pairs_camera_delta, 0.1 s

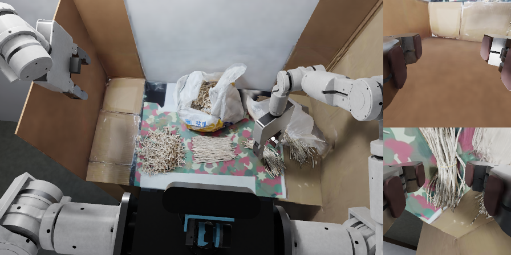R 317 95 1279, 10 52 85, 82 -52 22, 76. L -355 -161 988, -1 7 100, -9 99 -7, 102. Camera 1266, 2 -38 -93

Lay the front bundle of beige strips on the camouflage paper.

R: position x=+3 y=+14 z=+21 rotation rx=-0.3 ry=+0.0 rz=+0.0 grip=-1 | L: position x=+2 y=+0 z=-1
